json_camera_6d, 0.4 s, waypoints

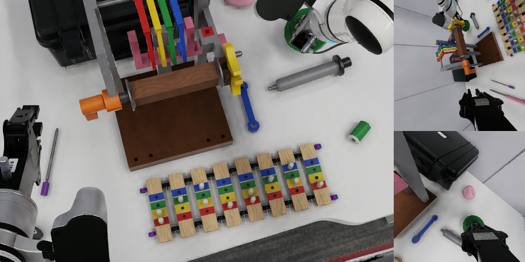R 172 -170 849, -6 -16 98, 57 -81 -10, 11. L -195 -9 627, -7 -63 77, -4 77 63, 21. Camera 822, 0 -34 -94
{"right": {"position": [0.172, -0.170, 0.849], "rotation": [-0.817, -0.560, -0.139, 0.574, -0.812, -0.103], "gripper": 0.011}, "left": {"position": [-0.195, -0.009, 0.627], "rotation": [0.997, -0.015, 0.079, -0.039, 0.773, 0.633], "gripper": 0.021}}

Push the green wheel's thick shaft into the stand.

{"right": {"position": [0.152, -0.108, 0.745], "rotation": [-0.728, -0.532, -0.433, 0.485, -0.846, 0.223], "gripper": 0.000}, "left": {"position": [-0.152, 0.004, 0.604], "rotation": [0.909, 0.388, -0.154, -0.230, 0.773, 0.591], "gripper": 0.020}}
